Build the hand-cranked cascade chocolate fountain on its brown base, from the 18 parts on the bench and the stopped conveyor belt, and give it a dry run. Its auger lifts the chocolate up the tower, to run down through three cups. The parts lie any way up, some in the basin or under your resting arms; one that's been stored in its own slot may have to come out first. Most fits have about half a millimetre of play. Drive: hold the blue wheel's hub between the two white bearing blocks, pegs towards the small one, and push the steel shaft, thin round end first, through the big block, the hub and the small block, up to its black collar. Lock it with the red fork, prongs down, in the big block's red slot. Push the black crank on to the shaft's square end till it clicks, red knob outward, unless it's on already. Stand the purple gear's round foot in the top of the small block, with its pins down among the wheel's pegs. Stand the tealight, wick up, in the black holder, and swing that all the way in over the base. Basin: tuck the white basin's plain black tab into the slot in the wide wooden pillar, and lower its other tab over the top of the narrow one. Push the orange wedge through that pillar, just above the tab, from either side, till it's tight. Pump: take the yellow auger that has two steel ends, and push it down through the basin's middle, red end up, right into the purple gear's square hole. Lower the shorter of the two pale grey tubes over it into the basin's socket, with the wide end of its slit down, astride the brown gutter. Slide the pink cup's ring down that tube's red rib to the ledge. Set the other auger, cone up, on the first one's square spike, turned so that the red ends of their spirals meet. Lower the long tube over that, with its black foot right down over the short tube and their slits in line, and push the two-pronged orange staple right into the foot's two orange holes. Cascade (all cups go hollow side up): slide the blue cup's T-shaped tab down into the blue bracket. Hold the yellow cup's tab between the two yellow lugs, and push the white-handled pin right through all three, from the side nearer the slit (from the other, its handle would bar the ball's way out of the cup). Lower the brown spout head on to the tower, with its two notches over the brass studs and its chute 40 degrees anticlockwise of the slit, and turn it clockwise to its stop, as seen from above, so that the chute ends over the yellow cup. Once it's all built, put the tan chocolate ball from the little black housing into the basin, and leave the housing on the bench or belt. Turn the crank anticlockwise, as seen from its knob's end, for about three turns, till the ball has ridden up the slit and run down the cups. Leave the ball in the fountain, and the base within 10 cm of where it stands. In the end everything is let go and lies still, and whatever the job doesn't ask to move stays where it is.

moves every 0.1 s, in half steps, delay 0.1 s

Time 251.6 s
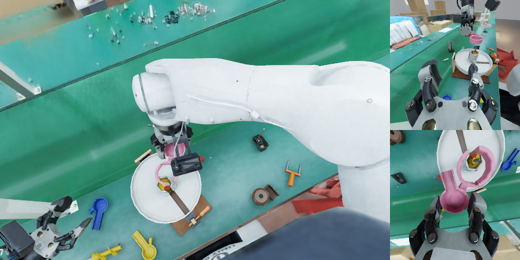C571 R488661292503596473405494471067e551564281 L431654254563508577578501437066e404579168

R474490478500482500490
R477492482500484500490
R485496489500490500490
R490506493
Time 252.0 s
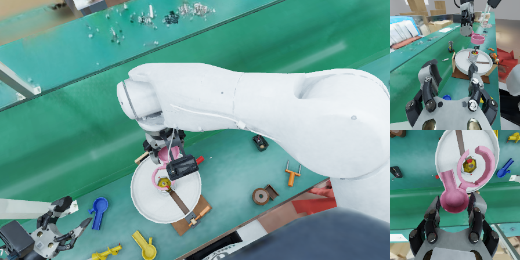C571 R483659289506596474409495459067e547564278 L431654254563508577578501437066e404579168

R493512495500496500490
R493514495
R493514495500496500490
R493514495
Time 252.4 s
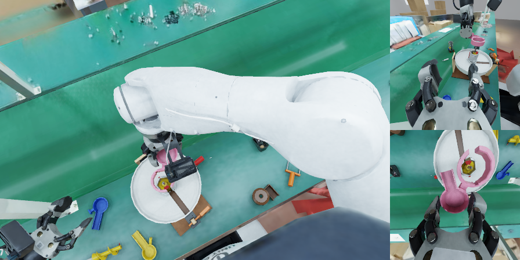C571 R483661288507596474409495458067e545565278 L431654254563508577578501437066e404579168

R493512495500496500490
R495506496
R496502498
hold
